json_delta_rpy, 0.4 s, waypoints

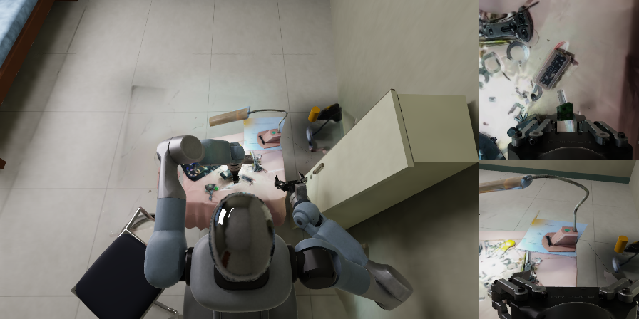R 437 -231 228, 83 7 -55, 11 -99 5, 104. L 485 13 49, 0 -1 -100, -100 -10 0, 23. Camera -95 11 1386, 47 -2 -88, -2 -100 1

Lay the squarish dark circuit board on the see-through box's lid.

{"left": {"position": {"x": 22.7, "y": -56.4, "z": -2.3}, "rotation": {"roll": 0.4, "pitch": 0.1, "yaw": -28.5}, "grip": 0.13}}
